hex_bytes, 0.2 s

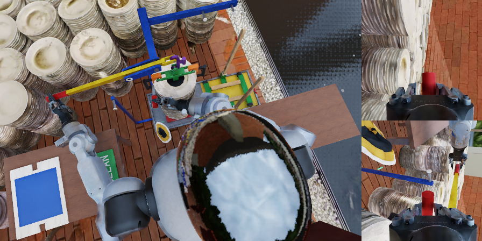R -112 835 285, -85 45 27, -47 -88 -1, 24. L -594 874 323, -61 11 78, -16 -99 2, 38. Camera 1474, 0 97 23, 100 0 0

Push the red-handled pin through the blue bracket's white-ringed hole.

8A28DE90D7A78457B7FFF7EF75680184D8267DBAE0
